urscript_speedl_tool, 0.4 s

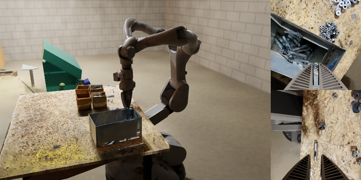R -68 740 1964, 0 100 -1, -93 0 -36, 26. L -52 621 1415, 0 100 0, 65 0 76, 13. Camera 808, 0 34 94, 100 0 0

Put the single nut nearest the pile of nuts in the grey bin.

speedl(in_tool([0.006, -0.001, 0.037, 0.00, -0.02, 0.10]), a=5) # right
rq_move(200) # right
speedl(in_tool([0.001, 0.023, 0.059, 0.00, 0.00, 0.01]), a=5) # left
rq_move(255) # left
